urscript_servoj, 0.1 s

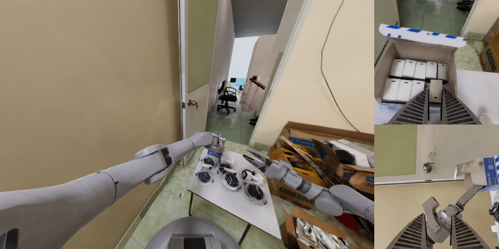R joints -49 -62 -22 -55 114 -58 65, 502 -333 211, 70 71 11, 2 13 -99, 43. L joints -4 -8 65 -49 -76 35 31, 667 -225 82, 57 -38 -73, -40 -90 16, 21. Base. Camera 38 26 687, 86 1 -50, 1 -100 -1
servoj([-0.8595, -1.0866, -0.3791, -0.9655, 1.9861, -1.0048, 1.1286]) # right
rq_move(163) # right
servoj([-0.0737, -0.1343, 1.1367, -0.8470, -1.3180, 0.6056, 0.5378]) # left
rq_move(210) # left
set_base([0.000, 0.000, 0.0000])

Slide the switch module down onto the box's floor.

rq_move(159) # right
rq_move(185) # left
set_base([0.000, 0.000, 0.0002])
